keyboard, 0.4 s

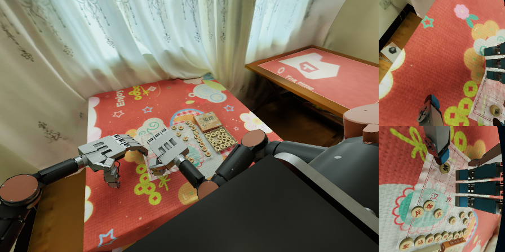R -122 582 360, 5 99 13, 11 12 -99, 30, tips -99 -65 136, -97 -107 133, -71 -124 130, -44 -138 126. L -279 581 305, -19 97 -15, 10 17 98, 145, tips -104 36 147, -158 206 126, -127 221 126, -95 234 127. Base. Head -32 46. Camera 613, 0 71 70, 100 0 0

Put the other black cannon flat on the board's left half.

R> r5 z4 L> x1
